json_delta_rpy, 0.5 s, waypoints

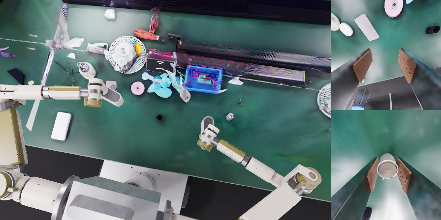R 381 -280 40, 0 1 -100, -99 -17 0, 31. L 423 200 200, 1 0 -100, -26 -97 0, 49. Camera 205 -121 1420, 19 5 -98, 25 -97 0

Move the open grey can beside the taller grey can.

{"right": {"position": {"x": 12.4, "y": -12.1, "z": 69.3}, "rotation": {"roll": 0.3, "pitch": -0.3, "yaw": 6.3}, "grip": 0.32}, "left": {"rotation": {"roll": -0.5, "pitch": 0.3, "yaw": -0.5}, "grip": 0.60}}
